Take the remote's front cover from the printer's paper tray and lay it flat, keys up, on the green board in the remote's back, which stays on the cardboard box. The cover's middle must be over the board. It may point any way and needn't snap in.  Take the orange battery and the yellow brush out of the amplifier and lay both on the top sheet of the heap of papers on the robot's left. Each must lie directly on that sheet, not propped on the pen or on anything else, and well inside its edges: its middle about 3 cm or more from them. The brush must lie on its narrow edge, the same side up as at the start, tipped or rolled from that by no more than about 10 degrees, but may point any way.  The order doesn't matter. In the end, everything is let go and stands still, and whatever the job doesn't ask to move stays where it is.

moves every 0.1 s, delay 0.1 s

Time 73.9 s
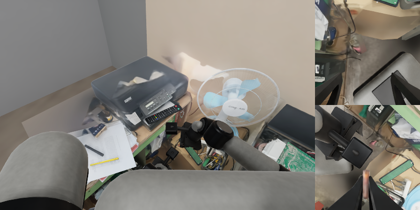C547 R525650330469595503509500600007e594594261 L514694323531587539576501435066e457609245

R478497504501498500500
R472499502500497499500
R460499497499494500500
R474496502500496500500
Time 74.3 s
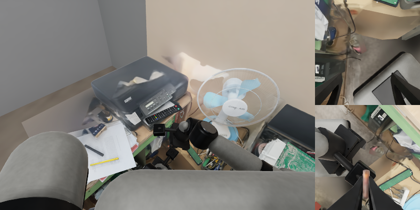C547 R514651329469595501503500600007e588595266 L514694323531587539576501435066e457609245

R477496505501497500500e487498517
R471498502501496499500
R461499498501495500500
R474496502501497500500
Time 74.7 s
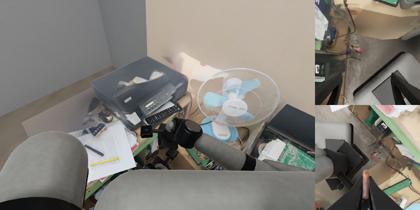C547 R503651328470595499497501600007e582595272 L514694323531587539576501435066e457609245

R476497504501498500500
R470498504501497499500
R460499500500495500500
R472496502500497501500
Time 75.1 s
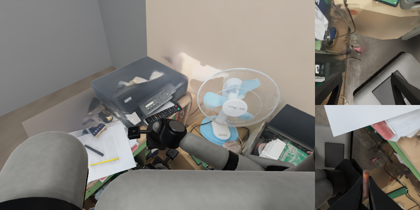C547 R492652328471596498492500600007e574596277 L514694323531587539576501435066e457609245

R474496506501498500500
R469499505501497499500e474495515
R459499502500496500500
R472494505
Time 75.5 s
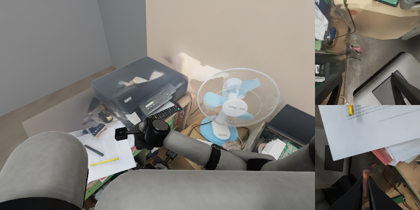C547 R479652328472596495487501599007e563596282 L514694323531587539576501435066e457609245

R473496507501499501500
R469500507501498500500
R460500507
R470495505501498502500
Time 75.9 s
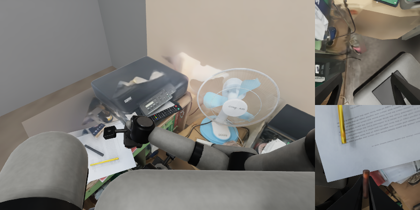C547 R470653331473596495487501599007e554594285 L514694323531587539576501435066e457609245

R473499504
R475505505500498500500
R472506504
R476499507
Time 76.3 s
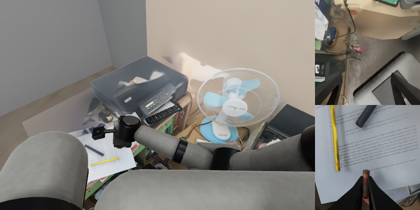C547 R460655331474596494483501599007e544593286 L514694323531587539576501435066e457609245

R486503505
R494509502
R498511501
R499509501
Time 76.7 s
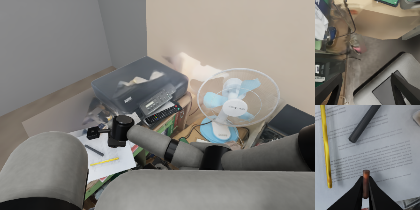C547 R456658332473596495483501599007e538592286 L514694323531587539576501435066e457609245

R497505503
R496502502
R498504502
R498505502
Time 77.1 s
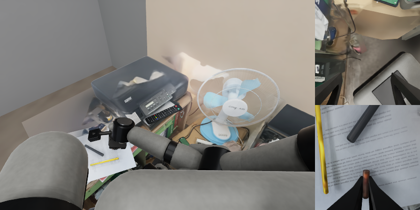C547 R455661332473596495483501599007e537592285 L514694323531587539576501435066e457609245

R499505502
R498502501
R498501501
hold
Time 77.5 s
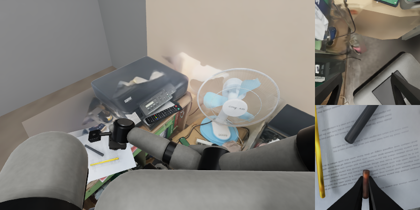C547 R455662333472596495483500599007e537592285 L514694323531587539576501435066e457609245

hold
hold
R500500501500500500517
R500500501500500500517
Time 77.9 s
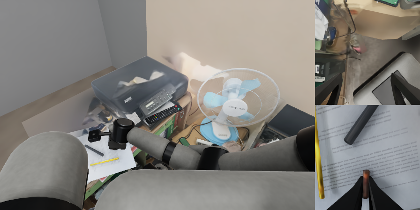C547 R455662333472596495483500599009e536592285 L514694323531587539576501435066e457609245

R500500501500500500512
hold
hold
R499498500
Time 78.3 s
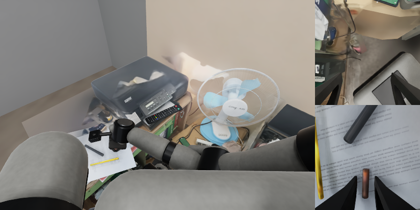C547 R455663333473596495483501599023e537592285 L514694323531587539576501435066e457609245

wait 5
R504489501
R508478501
R518474500501500501500
R529479498
R526493496
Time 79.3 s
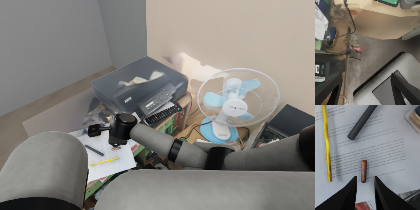C547 R458653333470595497483498599023e542593286 L514694323531587539576501435066e457609245

R528500495499502500500
R533501491498502502500
R540500490498502502500
R530505492
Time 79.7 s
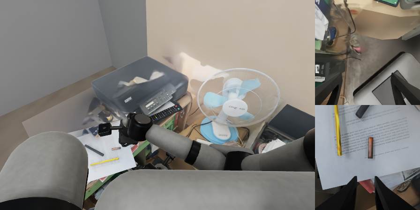C547 R469650332468595497484497599023e554595284 L514694323531587539576501435066e457609245

R529504495499503500500
R531499495499503501500
R540500496499504501500
R530504497499503500500
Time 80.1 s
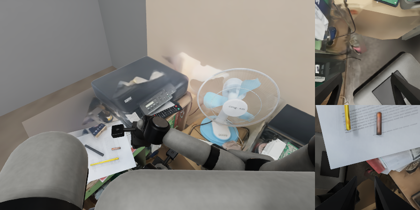C547 R480650330466594498487497599023e566596280 L514694323531587539576501435066e457609245

R528503496499503501500
R531500497499504502500
R540500501500506501500e533495488
R529504499499503500500e523495492
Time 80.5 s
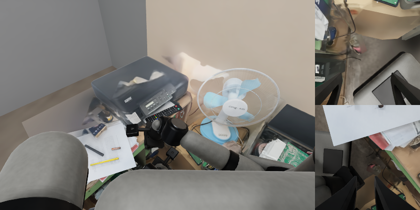C547 R493649330465594499493498600023e576596275 L514694323531587539576501435066e457609245

R527502499499503500500
R531499502500505502500
R538500501500506502500
R528505498499504500500
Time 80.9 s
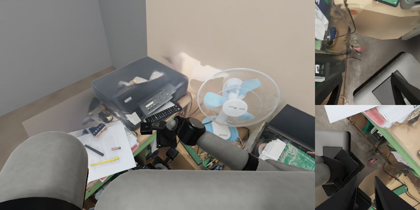C547 R505649331463593502500498600023e585595271 L514694323531587539576501435066e457609245

R525503497498503500500
R529499501499504502500
R540499504500505501500
R527503499500503500500
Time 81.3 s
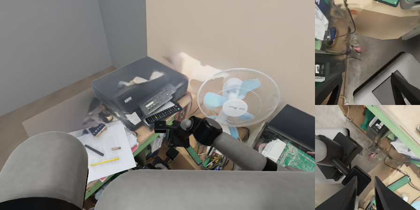C547 R519649333462592504507498600023e593593264 L514694323531587539576501435066e457609245

R523503495499503501500
R528500497500505502500e519490487
R539500501500507501500e523486486
R527502499499504500500
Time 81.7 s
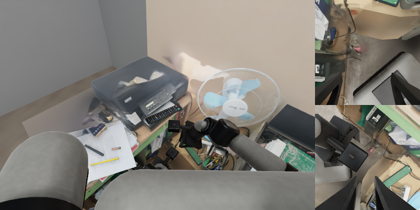C547 R529649332461592506513499599023e598591259 L514694323531587539576501435066e457609245

R525502496500504500500
R527500494500505502500
R539501495500507501500
R524503494499504500500
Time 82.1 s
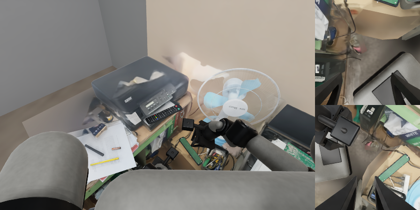C547 R541648333460591510521498598023e604588253 L514694323531587539576501435066e457609245

R521503490499504501500e514487489
R527500491500506502500e516485484
R541501492500508500500
R523503490499505500500
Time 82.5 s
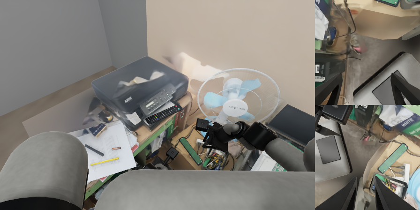C547 R553648331460590515530498595023e609584247 L514694323531587539576501435066e457609245

R518505486499505501500
R525501486500507502500
R535503486500509501500e506491473
R518505485498505502500e505492483
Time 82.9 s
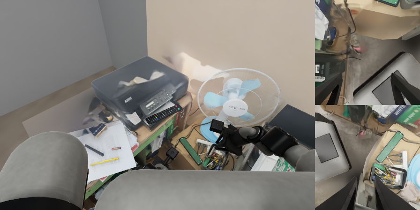C547 R565647329461590520540496592023e612582238 L514694323531587539576501435066e457609245

R517505483498505501500
R526502485500508501500
R532502482500510502500
R515506482498506504500
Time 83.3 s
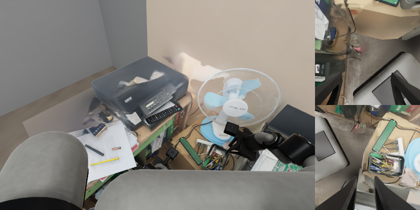C547 R576647325464590526549495587023e611581229 L514694323531587539576501435066e457609245

R516505482498507503500
R524501485500509502500
R532501482500511502500
R518505484499507503500
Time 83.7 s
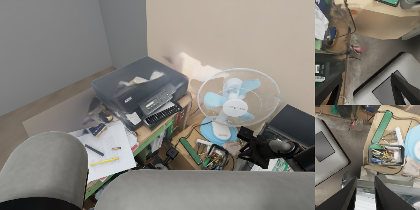C547 R586647319465589530558496581023e606583218 L514694323531587539576501435066e457609245

R520503485499507502500 L502487505503499497500
R525500485500509502500e476511479 L505473511507498494500
R533501481500512502500e468516477 L508465514510498492500
R520504485500508502500 L502480507506498496500
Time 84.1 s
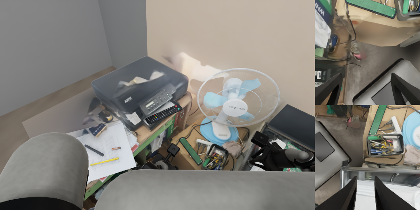C547 R597648312466588534568498573023e598587210 L518684327537581546577501436066e456609243

R521503486501508501500 L501480506506498496500
R526501485501509501500 L503473509508497494500
R535502481501512501500 L505466514510497493500
R521502487500508501500 L502479508506498496500
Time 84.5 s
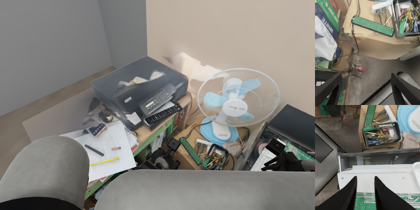C547 R606649307470587538575498566023e589591205 L519676330541574554579502438066e454608240

R520502487500507501500 L499480509506498496500
R525502483500509502500e477513499 L497476512508497494500
R533503479501511501500e473515501 L497469516510496493500
R520502487501508501500 L498480509507498495500
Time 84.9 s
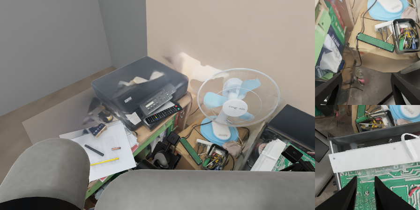C547 R616650300473587541583499556023e582594204 L520666335544564563581502441066e453608238

R519502488501507501500 L491486509506498495500
R524503484501509501500e482511507 L482487514507498495500
R531505478501511501500e478514510 L478482519509498494500
R518504486501508501500 L488487512506499495500
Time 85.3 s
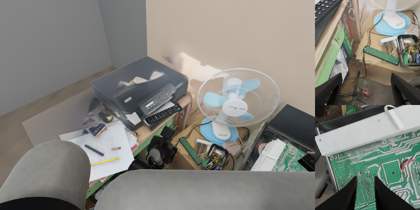C547 R625651293478587544589498546023e576598205 L515659341547554570583502444066e451607236

R518503487501507501500 L484495509505499496500
R523503484501508500500 L476499512505499496500
R530505477500511500500e488510513 L466502515505498497500
R517504485500507501500e487511515 L479503508503499498500
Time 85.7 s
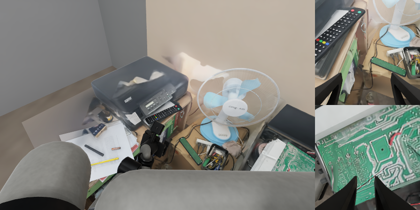C547 R635653286484587546593498536023e572600207 L507655347548544576584502446066e449607235

R516504488502507501500 L485503507
R522505484502509500500 L481505509501500498500
R528506478501511500500 L475504512
R518505485500507501500e498505511 L482501510502500499500
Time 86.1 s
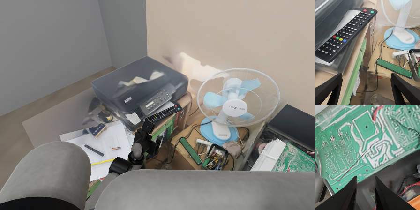C547 R645656277490587548597499523023e569603211 L497657351548541578585501447066e447606236

R514502490501505500500e498506513 L489500508
R513501493502505500500 L489502506
R514502491501505500500 L488502507
R511503491500504501500 L491500506
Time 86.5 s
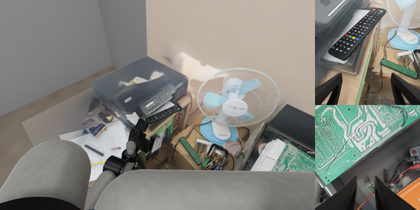C547 R650657273493587549599499516023e569604214 L494657353549539578585500447066e446606237

R509501494501503500500 L492501505
R509498498501502499500e500503510 L494501504
R508499499501502499500e499504510 L494501504
R506500499 L494500503
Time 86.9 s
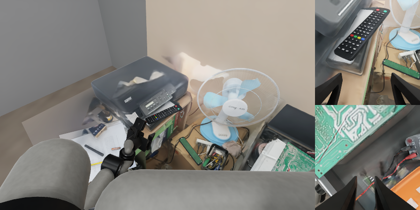C547 R653658270496587549599498512023e569604215 L492657355549539578584500446066e446606238

R504502496501502501500 L494500503
R506501495500503501500 L494500504
R504499498 L495500503
R502499500 L497500502
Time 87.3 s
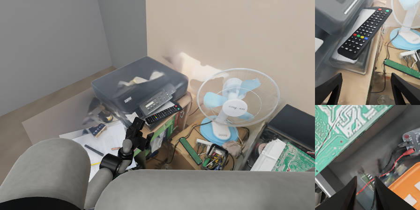C547 R655659268496587550600499510023e570605216 L491658355549539578585500447066e446606239

R502498501 L498500501
R502498501 L498500501
R502498501
R501498501
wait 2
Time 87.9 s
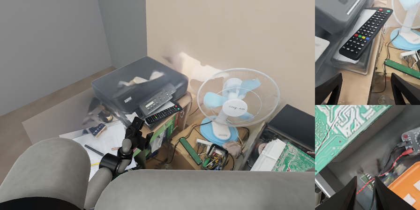C547 R655659268496587550600499509023e570605217 L490658356549539578584500446066e446606239

hold
hold
L514502503500497501500
L529504505500494501500
L529502503500496499500
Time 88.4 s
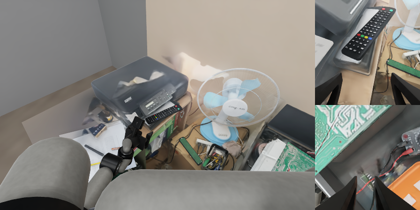C547 R655659268496587550600499509023e570605217 L491658357546540579586502449066e447606240

L528501506499496499500
L525503511500494501500
L529501509500496499500
L530499512
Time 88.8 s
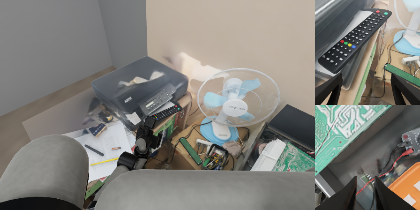C547 R655659268496587550600499509023e570605217 L503659359542540582589501454066e455609243

L527500518500497501500
L528498519500497501500
L533495518501497499500
L530499520500497500500
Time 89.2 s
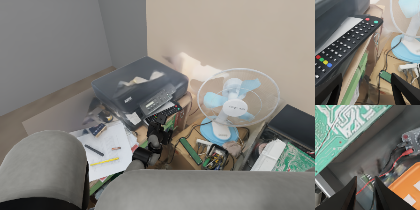C547 R655659268496587550600499509023e570605217 L513660365539540583590501457066e464610250

L530498518500498500500
L532494521501498499500
L531495522501497500500
L530495519
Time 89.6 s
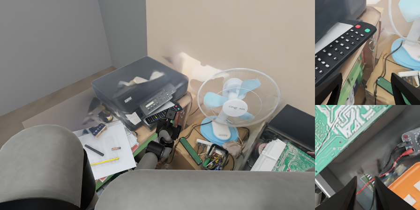C547 R655659268496587550600499509023e570605217 L523662372536541584592501460066e473610258

L526493521501498499500e529494519
L519495521e527493518
L514496517
L505495514
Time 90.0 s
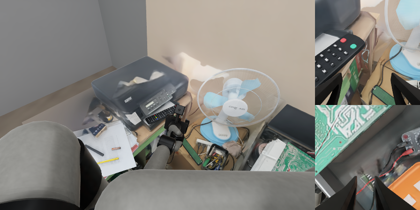C547 R655659268496587550600499509023e570605217 L533661379534541585593501462066e483608266

L496497512
L496498508
L498499506
L499498506
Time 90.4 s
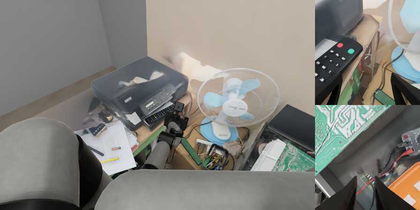C547 R655659268496587550600499509023e570605217 L532661382534540585593501462066e484606269

L496497508e506499502
L497496508e506499502
L499496507
L500499505
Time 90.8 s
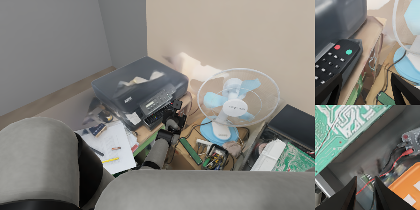C547 R655659268496587550600499509023e570605217 L530661386534540585593501462066e485606271

L498500504
L500497503
L501496502
L501497502
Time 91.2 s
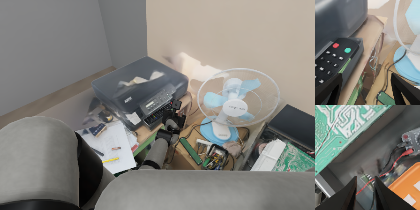C547 R655659268496587550600499509023e570605217 L529661386535541585592501462066e485605271

L501497502
L501497502
L501497502
L500498501
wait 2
